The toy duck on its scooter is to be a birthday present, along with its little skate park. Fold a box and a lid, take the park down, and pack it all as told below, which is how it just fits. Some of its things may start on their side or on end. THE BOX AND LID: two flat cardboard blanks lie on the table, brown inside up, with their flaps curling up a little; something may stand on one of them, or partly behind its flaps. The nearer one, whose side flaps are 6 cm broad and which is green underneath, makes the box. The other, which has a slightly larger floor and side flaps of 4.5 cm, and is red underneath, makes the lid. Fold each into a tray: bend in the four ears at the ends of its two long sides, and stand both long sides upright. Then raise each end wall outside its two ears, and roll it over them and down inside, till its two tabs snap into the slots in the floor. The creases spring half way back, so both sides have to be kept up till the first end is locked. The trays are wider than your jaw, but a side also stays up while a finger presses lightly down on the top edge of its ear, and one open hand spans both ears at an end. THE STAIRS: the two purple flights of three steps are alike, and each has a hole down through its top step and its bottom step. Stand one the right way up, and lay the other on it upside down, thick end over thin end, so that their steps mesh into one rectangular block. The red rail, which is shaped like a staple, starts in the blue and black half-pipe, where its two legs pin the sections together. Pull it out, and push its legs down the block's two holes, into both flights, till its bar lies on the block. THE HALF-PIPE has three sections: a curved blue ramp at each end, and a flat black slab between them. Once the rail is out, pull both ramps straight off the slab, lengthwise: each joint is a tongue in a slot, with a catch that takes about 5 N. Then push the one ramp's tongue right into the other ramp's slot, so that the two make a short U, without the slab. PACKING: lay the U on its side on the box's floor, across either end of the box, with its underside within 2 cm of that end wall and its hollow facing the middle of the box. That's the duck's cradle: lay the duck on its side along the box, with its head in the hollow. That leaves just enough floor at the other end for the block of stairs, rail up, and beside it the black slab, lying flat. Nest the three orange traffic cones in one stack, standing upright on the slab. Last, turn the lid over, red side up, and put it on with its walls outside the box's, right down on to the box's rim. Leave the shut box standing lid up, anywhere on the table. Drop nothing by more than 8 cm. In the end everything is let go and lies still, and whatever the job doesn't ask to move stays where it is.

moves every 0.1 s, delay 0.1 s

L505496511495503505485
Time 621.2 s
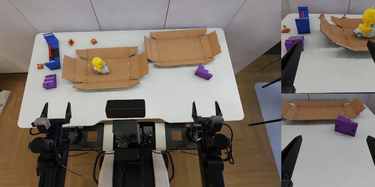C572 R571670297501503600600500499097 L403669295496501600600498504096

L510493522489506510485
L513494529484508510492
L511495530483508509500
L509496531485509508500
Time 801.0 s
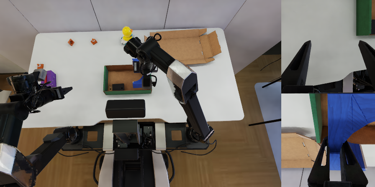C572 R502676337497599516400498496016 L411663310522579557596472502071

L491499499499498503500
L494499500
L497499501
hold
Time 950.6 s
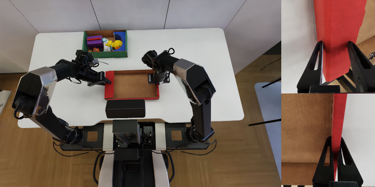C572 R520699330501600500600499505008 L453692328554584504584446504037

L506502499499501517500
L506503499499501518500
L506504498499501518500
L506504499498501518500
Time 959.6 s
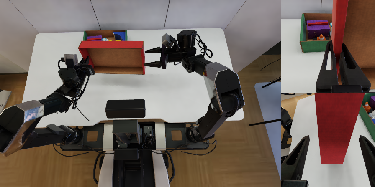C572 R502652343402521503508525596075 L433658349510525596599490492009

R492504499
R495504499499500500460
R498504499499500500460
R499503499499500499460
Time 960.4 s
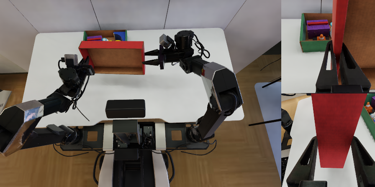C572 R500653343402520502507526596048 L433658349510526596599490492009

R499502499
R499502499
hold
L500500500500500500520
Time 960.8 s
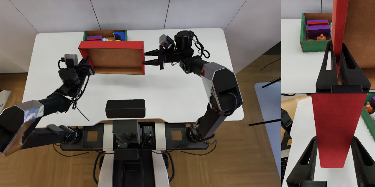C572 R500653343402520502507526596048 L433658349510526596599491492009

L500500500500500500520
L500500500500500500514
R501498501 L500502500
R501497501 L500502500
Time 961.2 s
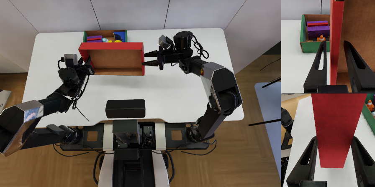C572 R499654343402521501507528596048 L433658349510525596599490492027

R501498501 L500502500
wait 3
L498498488
L497494476
L496490468
L496488467
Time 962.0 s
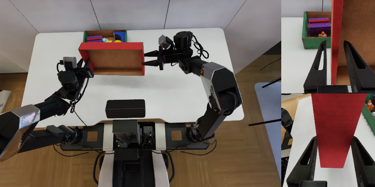C572 R499654343402521501507527596048 L432657344509526596599491493027

R498501505506499500490 L483493482
R496503510512498500490 L470498496501502499500
R495504513513498500490 L461503504500500500500
R493506514513498500490 L464507511501505501500
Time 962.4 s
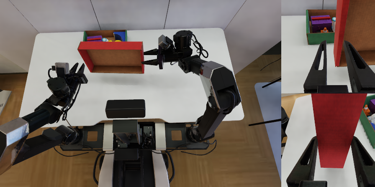C572 R498654345402520502506517598048 L426656338513526596599490489027

R492505515515498501490 L467511518501511501500
R494503512512498500490 L472514516499507501500
R493504511512498500490 L472519519498506502500
R492504514515498500490 L476519522499512502500
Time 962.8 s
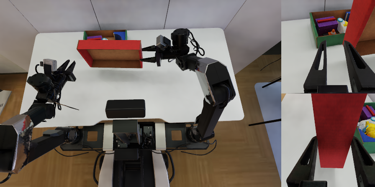C572 R496656350402519504503499600048 L416658343527524593596493474027

R493503511513498500490 L476519520497508501500
R493505511511498500490 L476520521497508501500
R492504513515497501490 L477518523499513502500
R493503511512498501490 L477518521498508501500
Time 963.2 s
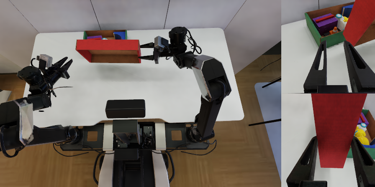C572 R494657355402517505501480598048 L409663350543524587590496457027

R493505512511498500490 L477520522497508501500
R492504513515498500490 L478520523498513502500
R493502511512498500490 L479516521498510500500
R493503511512498500490 L478518521497510499500
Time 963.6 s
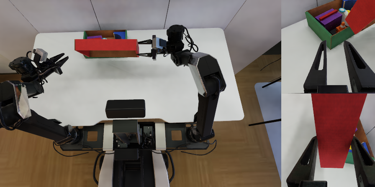C572 R492658360401515505499462593048 L402669357555527579582499443027

R492504514515498500490 L477519522499513501500
R493503511512498500490 L479516520498509500500
R493504511512499500490 L479518521497510500500
R492504514515498500490 L478519522499514501500
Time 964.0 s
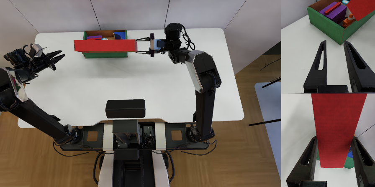C572 R490660365401514506498447585048 L395674364567528569571501430027

R492502511512498500490 L479516521498510500500
R492504512513498500490 L488512512496504498500
R491504515517498500490 L496506505497500498500
R490504518519498501490 L499502501
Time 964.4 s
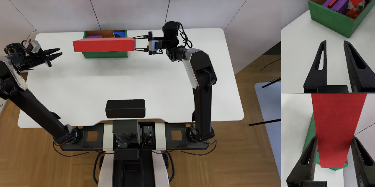C572 R488661370401512506496430572048 L389678369574530560563500422027

R489506518519499501490
R489507518519499500490
R489506518520498500490
R490506518519499500490
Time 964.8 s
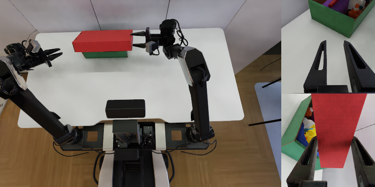C572 R484663377401508508496413550048 L389679370574530560563500422027

R490507518519499500490
R490508517520499500490
R490507517520499500490
R490508517519499500490
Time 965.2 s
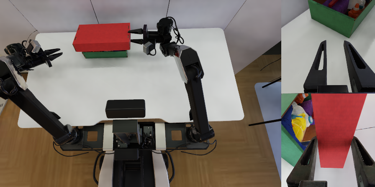C572 R481666384401506508497403524048 L389679370574530560563500422027

R490508516518499500490
R493506510511500500490
R495508506506500500490
R495508504505500500490
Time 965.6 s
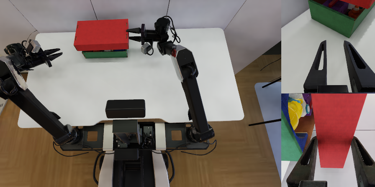C572 R479669389400504509497400505048 L389679370574530560563500423027

R495508504504500500490
R496507503504499500490
R496507502503499500490
R496506502503500500490
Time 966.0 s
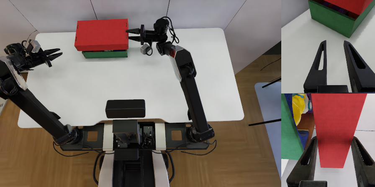C572 R478672391400503509497400499048 L389679370574530560563500423027

R496506502503500500490
R496505502503499500490
R497502501
R497501499
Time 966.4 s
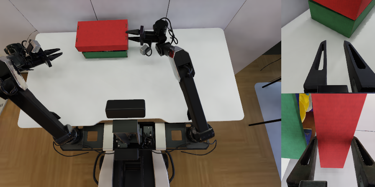C572 R477675392400503509497400496048 L389679370574530560563500423027

R498499499
R498499499
R498499499
R498500498
R498500498
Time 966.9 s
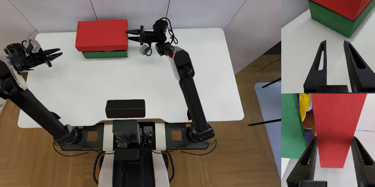C572 R477675392400503509497400496048 L389679370574530560563500423027

R498500499
hold
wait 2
R500504497501500501490
R501507494502500501490
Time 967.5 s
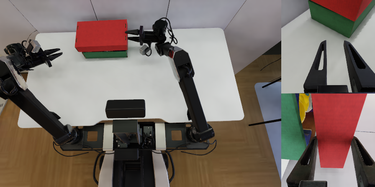C572 R477674392400502509497400495048 L389679370574530560563500423027

R501512495
R500513498
R502509502
R505506505
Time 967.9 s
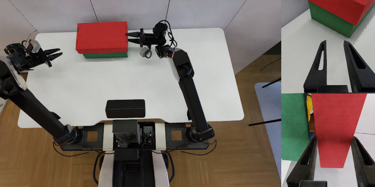C572 R477677391400501509498400493048 L389679370574530560563500423027

R505507504
R504506504498500501490
R503506503
R502506502498501501490
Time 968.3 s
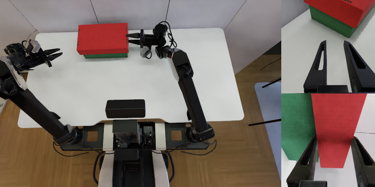C572 R477680391400501508499400494048 L389679370574530560563500423027

R502510501497501501490
R501512501497501502490
R501512501497501501490
R501513501
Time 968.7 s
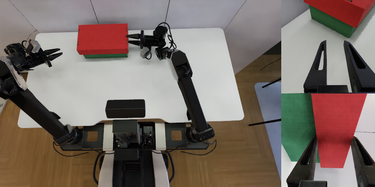C572 R477682391400498508501400496048 L389679370574530560563500423027

R501511501
R501510501
R501509501
R501508501
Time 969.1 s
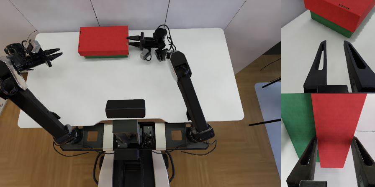C572 R478686391400499508501400497048 L389679370574530560563500423027

R501505501
R501503501
hold
hold
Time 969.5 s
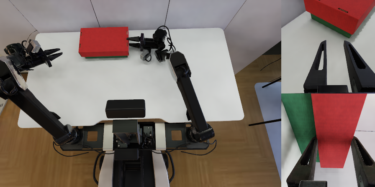C572 R478688391400499508500400498048 L389679370574530560563500423027

hold
hold
R501500501499500500514
R501500500499500500511
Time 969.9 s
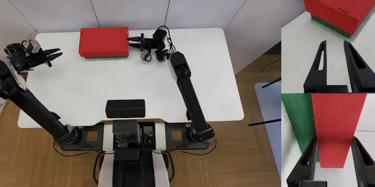C572 R478688391400499508501400498049 L389679370574530560563500423027

R501501500500500500509
hold
hold
hold
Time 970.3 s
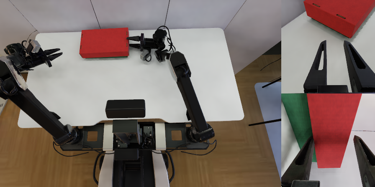C572 R478688391400499508501400498058 L389679370574530560563500423027

R507500499
R514500499
R521496499
R523491499
R520490498
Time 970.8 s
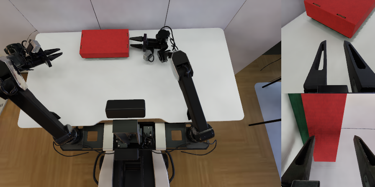C572 R483687391400499508501400498058 L389679370574530560563500423027

R511494499
R508497499
R509497498
R510496499
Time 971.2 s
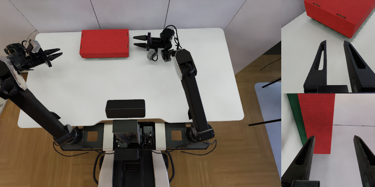C572 R487685391400499508501400498058 L389679370574530560563500423027

R510495500
R508496499
R508497498
R508496499
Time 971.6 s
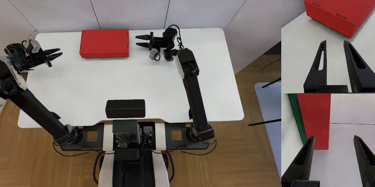C572 R490684390400499508501400498058 L389679370574530560563500423027

R506497500
R503498500
hold
hold
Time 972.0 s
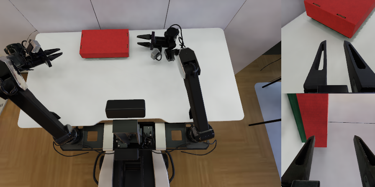C572 R492683390400499508501400498058 L389679370574530560563500423027

hold
hold
hold
hold
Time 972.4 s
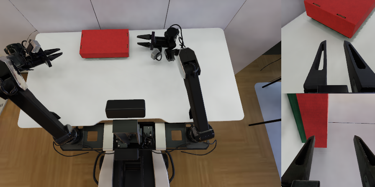C572 R492683390400499508501400498058 L389679370574530560563500423027

hold
hold
hold
hold
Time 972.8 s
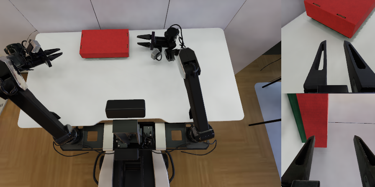C572 R492683390400499508501400498058 L389679370574530560563500423027

hold
hold
hold
hold
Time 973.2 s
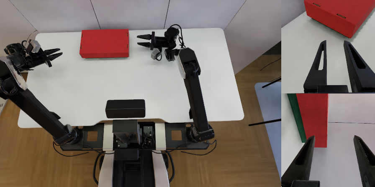C572 R492683390400499508501400498058 L389679370574530560563500423027

done
